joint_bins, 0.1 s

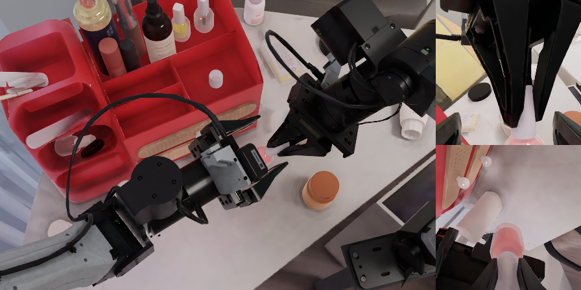R joints 27 69 63 -65 -35 73, 171 -114 195, -2 63 -78, -65 -60 -47, 16. L joints -64 88 34 48 6 16, 179 -94 186, 34 -93 -12, -92 -30 -26, 71. Camera -39 24 829, 34 -8 -94, -23 -97 0

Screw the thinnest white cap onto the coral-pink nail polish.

118 130 127 124 125 116 0 129 119 124 122 129 127 185
